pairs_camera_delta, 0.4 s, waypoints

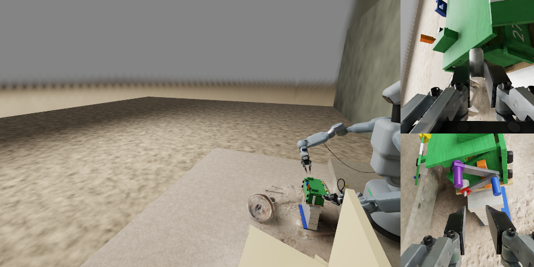R 1024 368 1905, -6 86 -51, -92 16 37, 24. L 953 490 1554, -35 12 93, 51 86 8, 15. Camera 1219, 0 -96 -28

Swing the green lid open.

R: position x=+0 y=+0 z=+0 rotation rx=-0.1 ry=+0.0 rz=-0.1 grip=-1 | L: position x=-2 y=-31 z=-7 rotation rx=-5.2 ry=+4.8 rz=-14.1 grip=-15
